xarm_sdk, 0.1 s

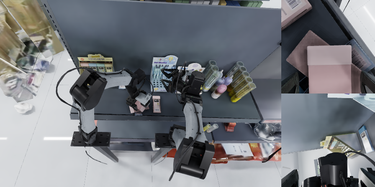R 284 -155 229, 70 68 -20, -17 -12 -98, 71. L 205 -34 34, -24 -32 -92, -83 56 2, 73. Camera -181 -26 844, 50 -1 -87, 2 -100 3
right.set_servo_cartesian([284.4, -155.1, 229.4, -101.8, 1.9, -46.1])
right.set_gripper_position(615)
left.set_servo_cartesian([205.2, -34.4, 33.6, 178.5, -23.7, -123.7])
left.set_gripper_position(628)

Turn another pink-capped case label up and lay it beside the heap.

right.set_servo_cartesian([284.6, -155.4, 229.1, -101.8, 2.0, -46.1])
right.set_gripper_position(627)
left.set_gripper_position(349)
